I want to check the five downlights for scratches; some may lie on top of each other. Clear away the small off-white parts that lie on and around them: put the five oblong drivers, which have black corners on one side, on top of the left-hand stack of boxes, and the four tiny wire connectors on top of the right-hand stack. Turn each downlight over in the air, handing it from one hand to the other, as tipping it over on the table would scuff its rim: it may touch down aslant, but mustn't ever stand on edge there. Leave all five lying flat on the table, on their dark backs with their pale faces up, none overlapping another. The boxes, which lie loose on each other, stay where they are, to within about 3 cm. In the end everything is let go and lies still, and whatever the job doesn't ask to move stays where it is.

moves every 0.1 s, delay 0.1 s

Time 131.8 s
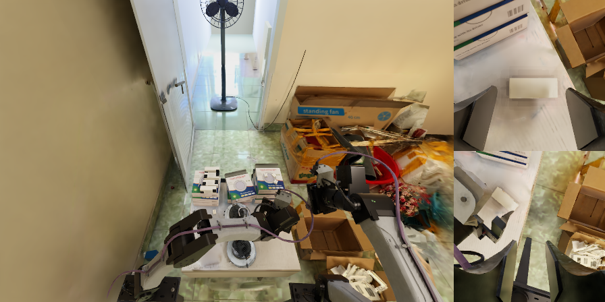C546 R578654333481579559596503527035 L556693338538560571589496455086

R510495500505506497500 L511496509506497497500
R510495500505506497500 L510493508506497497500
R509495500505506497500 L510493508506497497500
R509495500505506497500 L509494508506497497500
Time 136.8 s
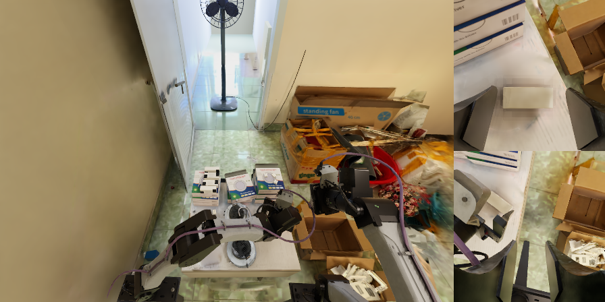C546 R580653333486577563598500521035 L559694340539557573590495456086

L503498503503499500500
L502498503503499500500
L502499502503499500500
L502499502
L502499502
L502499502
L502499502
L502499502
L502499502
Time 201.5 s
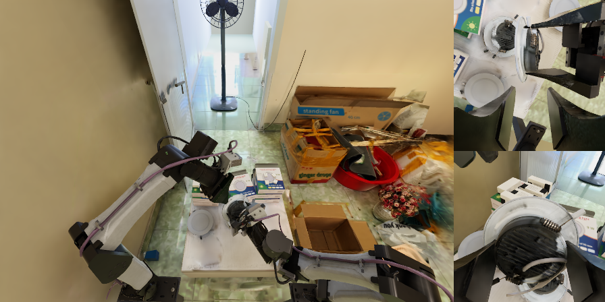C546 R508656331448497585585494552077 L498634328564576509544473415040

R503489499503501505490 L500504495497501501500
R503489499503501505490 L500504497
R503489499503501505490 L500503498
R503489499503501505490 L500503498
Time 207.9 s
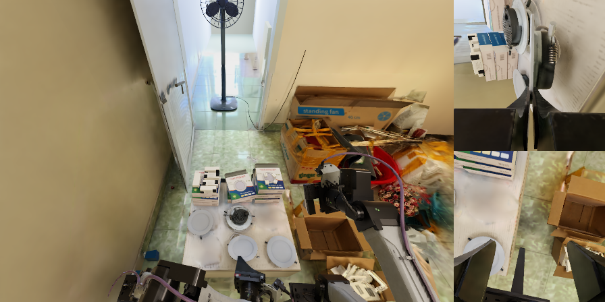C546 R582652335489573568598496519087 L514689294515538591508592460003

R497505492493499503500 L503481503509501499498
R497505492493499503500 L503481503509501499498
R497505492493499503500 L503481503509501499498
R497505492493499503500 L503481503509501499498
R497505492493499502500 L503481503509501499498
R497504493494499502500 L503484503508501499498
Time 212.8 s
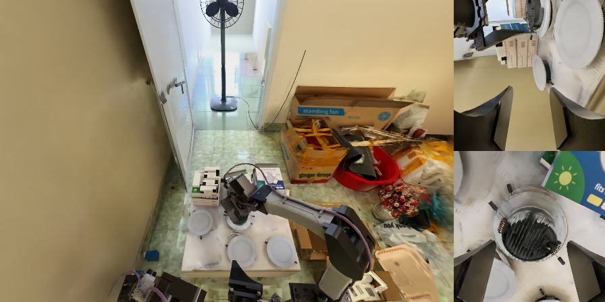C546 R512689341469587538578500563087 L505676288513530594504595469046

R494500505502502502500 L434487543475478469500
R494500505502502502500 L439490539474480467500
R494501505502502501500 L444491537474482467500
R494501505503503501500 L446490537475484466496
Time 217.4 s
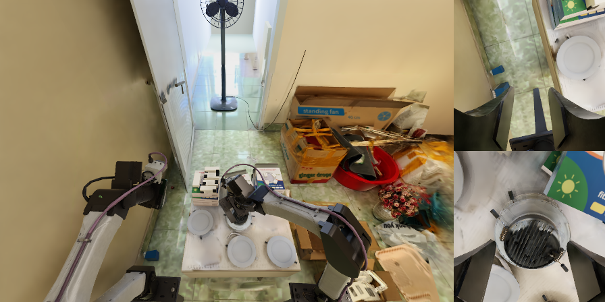C546 R510691342470587539579500561087 L437651336518577561595502470043

R503520497494500496500
R502515496495500497500
R501509497496500498500
R501505498497500499500
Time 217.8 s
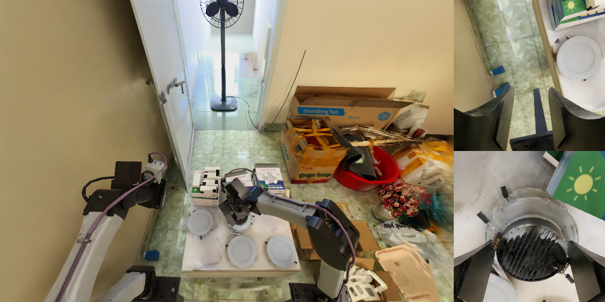C546 R511699341475591534579499561087 L437651336518577562595502470043

hold
R501501498
R501501498498500500475
R501501498498500500475
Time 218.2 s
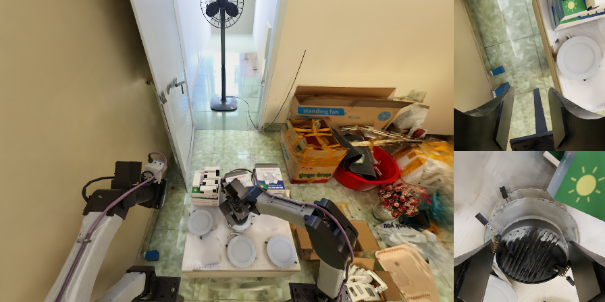C546 R511699341475591534579499561082 L437651336518577562595502470043

R501501498498499500484
R501501498498499500486
R501501498498499500486
R501501498498499500486
R501489494500500502490
R500478490503500504490
R501469484505500505490
R502460478507500507490
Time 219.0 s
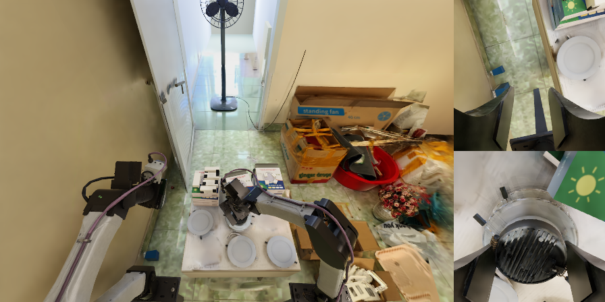C546 R511699341475591534579499561076 L437651336518577562595502470043

R499447478513500511490 L511498497499504499500
R499440481518501514490 L521495495498507498500
R499442488527504518490 L543487490496515495500
R498445495534505522490 L561481484493522493500
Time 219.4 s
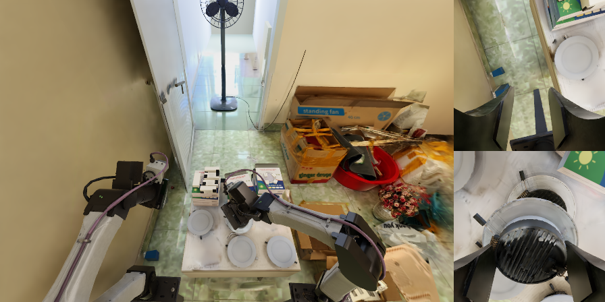C546 R512686334466584542578500562076 L440649336521576562594502466043

R497447499539506524490 L576479479488527491500
R494444504543506526490 L580482474485529491500
R492437508545507528490 L582483471484530492500
R492431509546508530490 L581483468483531493500
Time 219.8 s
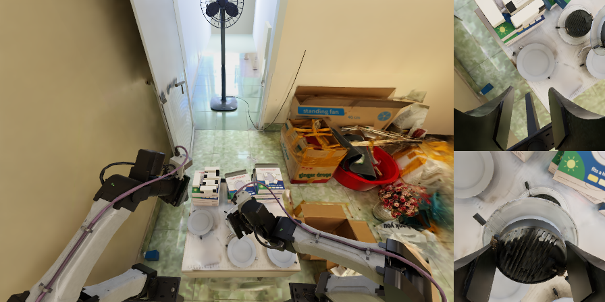C546 R512677329452557567579495561076 L468639333548575546575492435043

R494429510544508529490 L576483469485530494500
R496430508541508528490 L571485471486530495500
R497436508536507525490 L555497478485523498500
R497442507531506523490 L543506485485518501500
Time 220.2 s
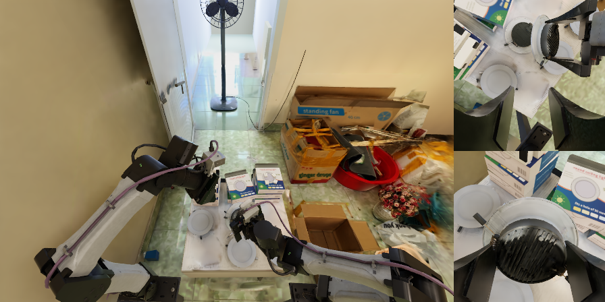C546 R510669329447526580582491557076 L490631328564573525553482417043

R498448506524505520490 L524517490486511504500
R500454503519504518490 L513521492488507505500
R503460500514503515490 L504517490491504505500
R504469499510502511490 L502511490493503504500
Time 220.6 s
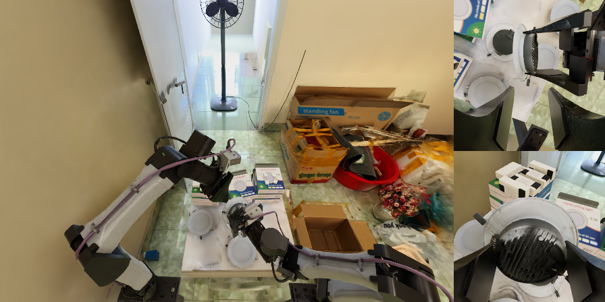C546 R507659331447501585585493553076 L498633329566575512544474414043

R505478498507502508490 L501510491494503504500
R505484497505501505490 L502510491494503504500
R505487497505501505490 L502509492495503503500
R505488497504501504490 L502509492495502503500
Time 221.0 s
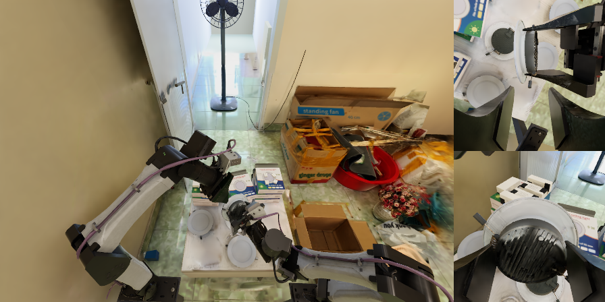C546 R507656332448498585585495552076 L498633328566575511544474414043

R505488497504501504490 L502509492495502503500
R504488497504501504490 L502509492495502503500
R504488497504501504490 L502509492495502503500
R504488497504500504490 L502509492495502503500
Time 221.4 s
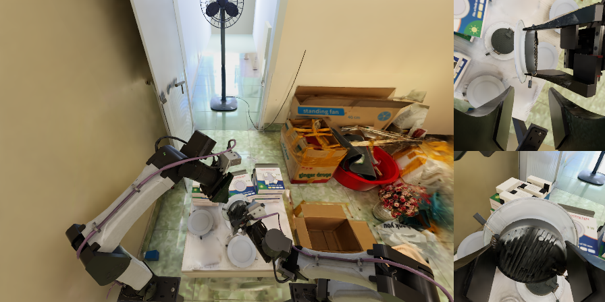C546 R508656332448497585585495552076 L498633328566575511544474414043

R504488497504500504490 L501509493495502503500
R504488497504500504490 L500508495495501503500
R504488497504500504490 L499505497497501502500
R504488497504500504490 L499502498
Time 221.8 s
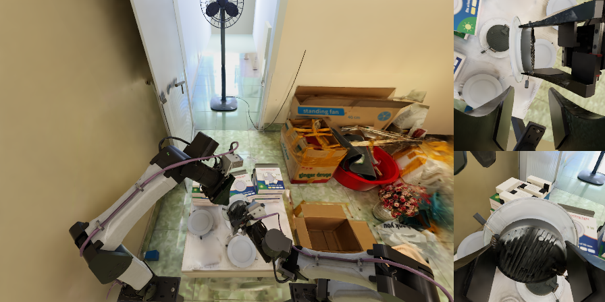C546 R508656332448497586586495552076 L499635327564576507543472414043

R504488497504500504490 L499501498
R503488497504500504490
R502488497503500504490
R502489498502500503490
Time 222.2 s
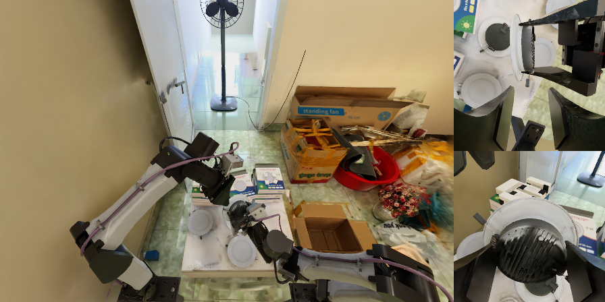C546 R508656331448496585585495552076 L499635327564576507543471414043

R502491499502501502490
R503492499
R502493499
R502493499
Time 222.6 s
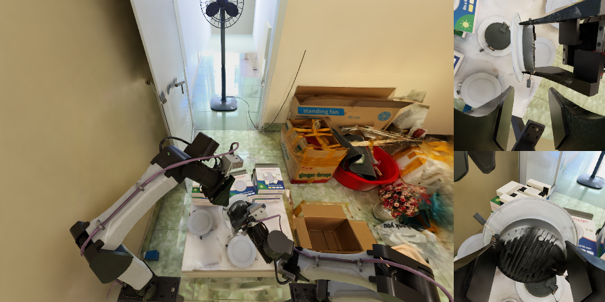C546 R508655331448495585586495552076 L499635326564577506543471414043

R502493499
R502494499
R502494499
R502494499 L502505502499499501500
R502494499 L503509504497499502500
R502494499 L505518506495499504500
R502494499 L507524508494499506500
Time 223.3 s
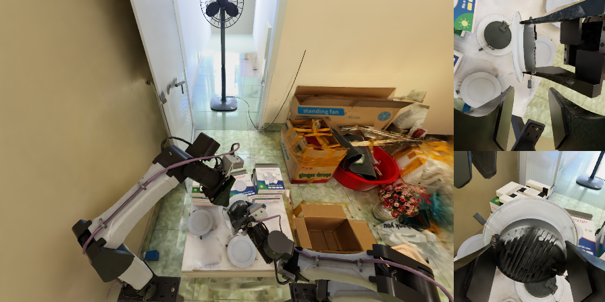C546 R508655331449494586586495551076 L499637327563578505543470415043

R501495499 L507527508493500506500
R501498500 L506527508493499506500
L505521506494499505500
L504516504496499504500
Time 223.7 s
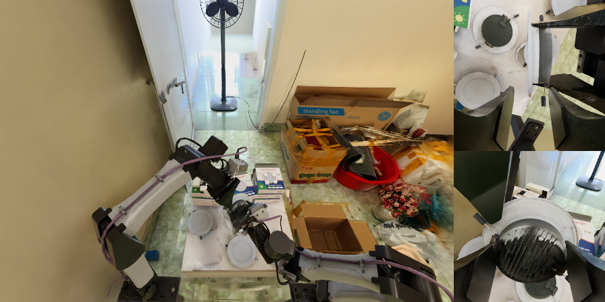C546 R508653331449493586586496551076 L501646330557582498545466417043

L502508502498499502500
L500502501
L500500500500499500460
L500499500500499500460
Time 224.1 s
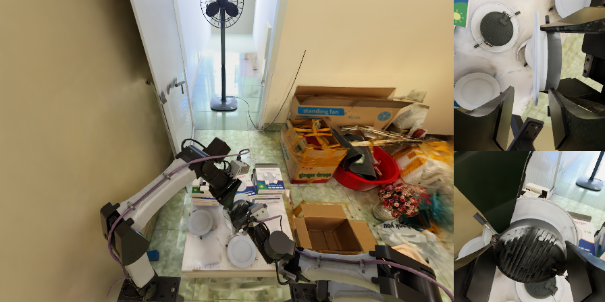C546 R508653331449493586586496551076 L502649330556583496546465418033

L500500500500499500477
L498501504
L498501503
L498501503
R499499500500499501514 L498501503
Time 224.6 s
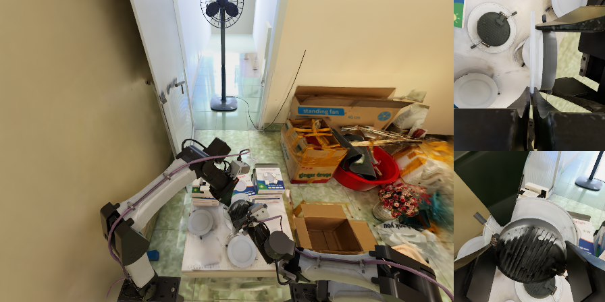C546 R509653331449493586586495551076 L502649330556582494545464418003

R499499500500499501512 L498500504
R499499500500500501510 L498501503
R499503499 L498501503
R499505499 L498500503
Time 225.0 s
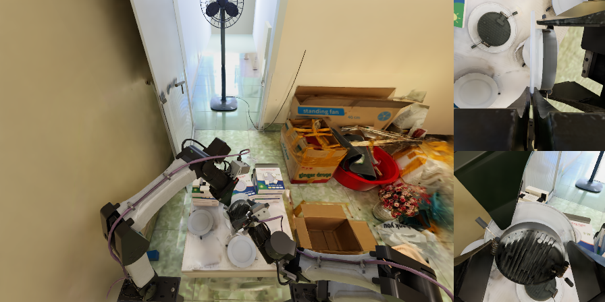C546 R509652331449491586586497550087 L502649330556583495545464418003

R500506500 L498500503
R504503493498500497500 L499500503
R509499486498499497500 L498500503
R516496475497500496500 L498500503
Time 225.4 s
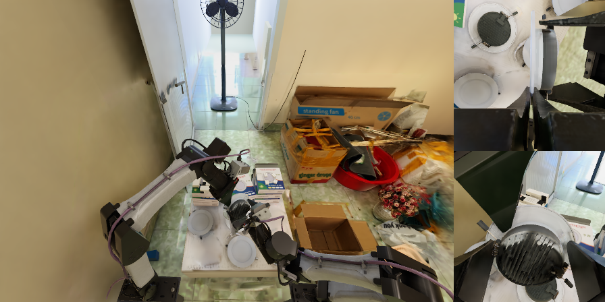C546 R509649330449489585586499551087 L502649330556583495545464418003

R521500470496501493500 L499500503
R526494481492506489500 L499500503
R530487495488510486500 L499500503
R536483506485514481500 L499500503
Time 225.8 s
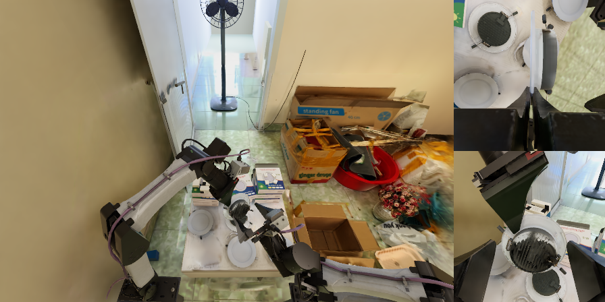C546 R515638321449485585585504552087 L502649330556583495545464418003

R539483508483515479500 L499500503
R544494509480516475500 L497504512503499501498
R546503508478516471500 L496507520505500500498
R548510507475515470500 L508507518518505500498
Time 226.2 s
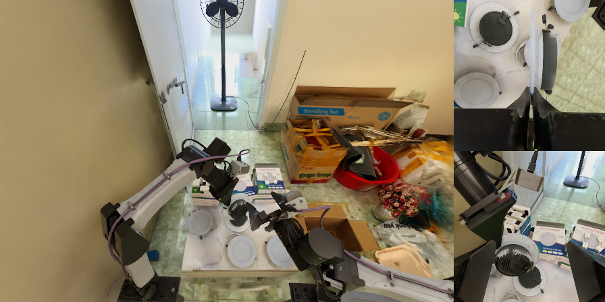C546 R526621324460496591591503540087 L502649330555583495546465418003

R550514506472515470500 L521506515531509501498
R563520505468517473500 L535510512540514502498
R573526503465517476500 L544506509545517502498
R583533499463517482500 L547503516548517500498
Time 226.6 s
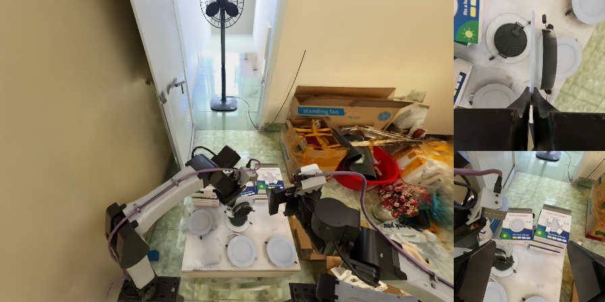C546 R543613329478518596597494523087 L508657331550586507536486408003

R585536494462515487500 L547503523550515500498
R578539491462513494500 L548510526550515501498
R568540490462510500500 L550515526550516502498
R556542491464507505500 L551513526551516501498
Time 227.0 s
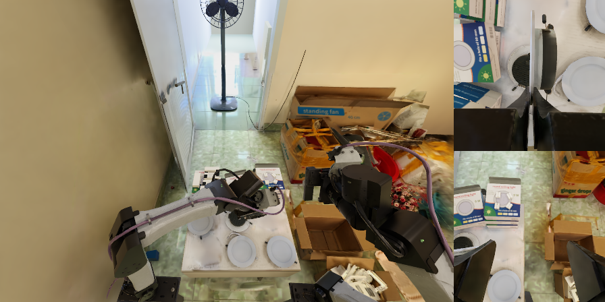C546 R575615333507542590600491497087 L522665331549582530513526404003

R548542493466505510500 L551512526551515501498
R536539492471503512500 L551507524551515500498
R528533492476502513500 L552499523552516499498
R514526492481499511500 L553490521550515496498
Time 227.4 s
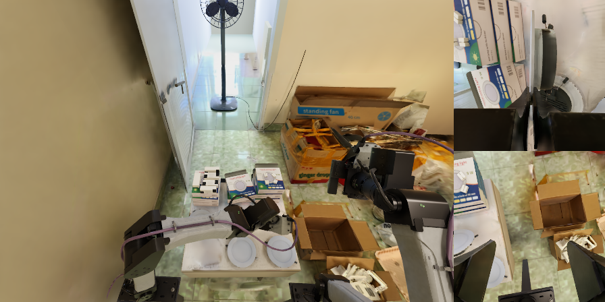C546 R597625335519565573598494479087 L536676333553569550489563423003

R504517491486498508500 L551484519547515494498
R497511491490497506500 L541487516539512495498
R494510490491497505500 L530492513532509497498
R495510491492498504500 L517494510522504498498
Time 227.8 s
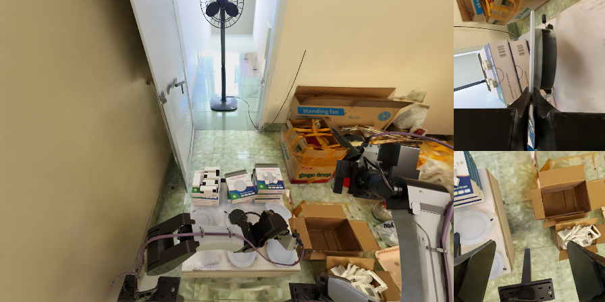C546 R600628335516571568598498479087 L550681336562550560474586455003

R496509491492499504500 L509495507515501498498
R496509491492499504500 L503491506510499496498
R496509491492499504500 L501490505507498495498
R496509491492499504500 L500491504505498495498
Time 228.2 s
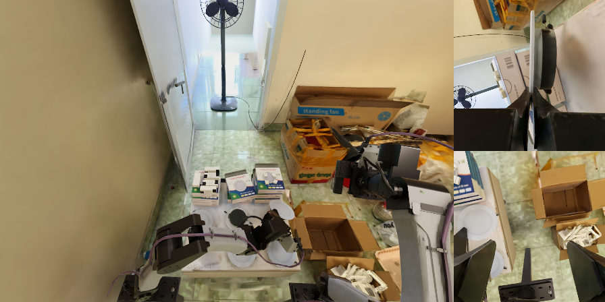C546 R600628335515571568598498480087 L553682338565544562470590467003

R496509491492499504500 L499493503504497496498
R497509491492499504500 L498494503504497496498
R497509492492499503500 L498494503504497496498
R497509492492499503500 L498494503504497496498
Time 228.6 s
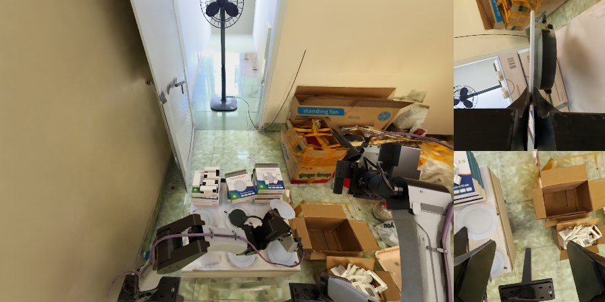C546 R600628335515571568598498480087 L554682338565544562470590468003

R496509492492499503500 L498494503504497496498
R496509492492499503500 L498494503504497496498
R496509492492499503500 L499495502503498497498
R496509492492499503500 L500495502502499497498
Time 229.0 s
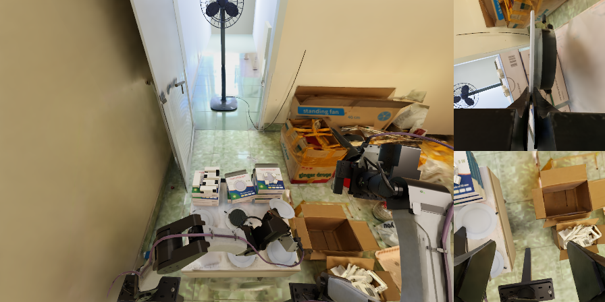C546 R600628335515571568598498480087 L553682338564542564472591469003

R496509492492499503500 L501496501
R496508492492500503500 L501497500
R497507493494500503500
R497505494496500502500
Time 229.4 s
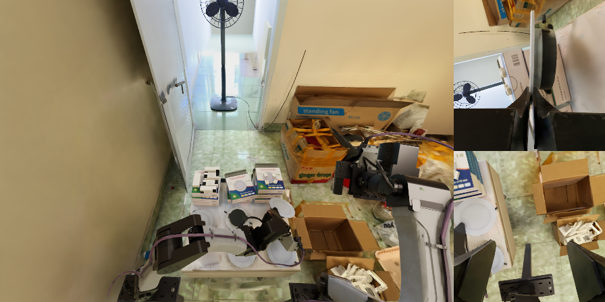C546 R600629334514574565598499481087 L553681338564541565473591470003

R498504495497500502500
R498503496
R498503497
R499502497
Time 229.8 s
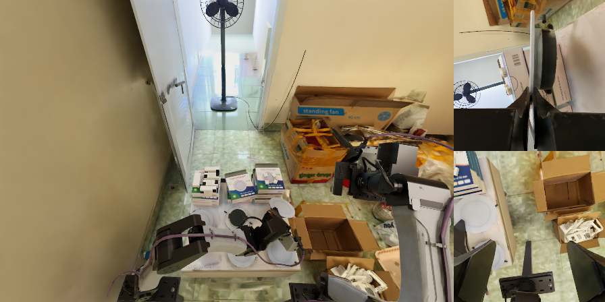C546 R600630333513575564598499481087 L553681338565540565474592470003

R499502497
R499502497
R499502497
R499502498
R499502498
R499502498
R499502498 L499506500500500501498
R499502498 L499512499500500503498
R499502498 L498522499499500505498
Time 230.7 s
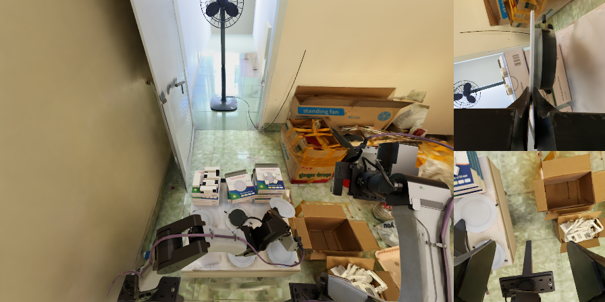C546 R600630333513576564598499481087 L553681338565540565474592470003

R499502498 L497530498498500507498
R500501498 L497530498498500507498
L497525498498500506498
L498515499499500504498
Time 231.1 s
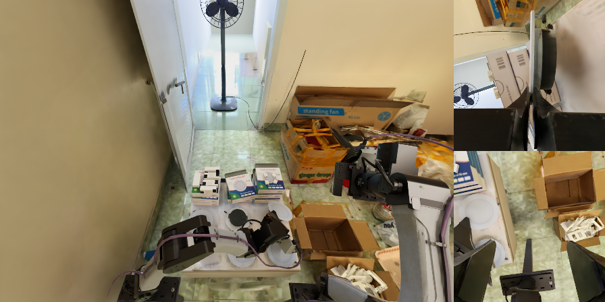C546 R599630333512577563598499481087 L553688338563544564469590469003

L498508499
L498505500500499502540
L498505500500499502540
L498505500499500502533
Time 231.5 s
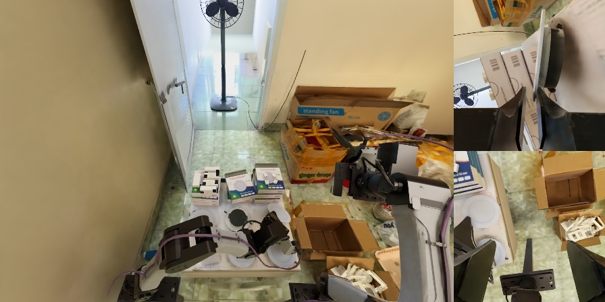C546 R599630332512577563598500481087 L552690338562545565468589469027

L499506499499500502506
L499506499
L499506499
L499506499
